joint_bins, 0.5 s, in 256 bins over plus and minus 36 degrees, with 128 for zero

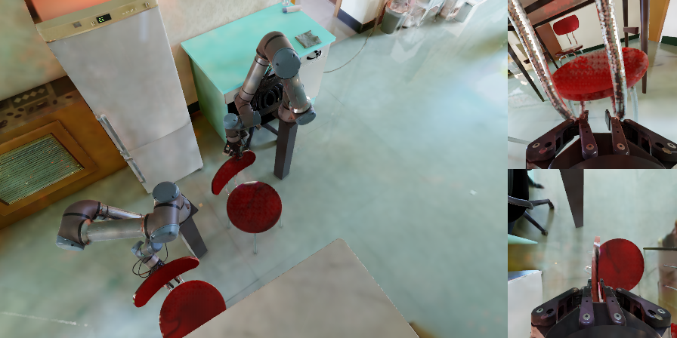R joints -207 -69 136 -154 -83 -11, 35 -21 -53, -13 3 -99, -95 27 13, 19. L joints 138 6 127 -178 -55 49, -159 693 -379, -81 -5 -59, 14 96 -26, 38. Camera -712 618 1455, 35 -37 -86, -72 -69 0

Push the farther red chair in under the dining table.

119 110 166 103 128 158 0 181 139 122 78 161 193 110
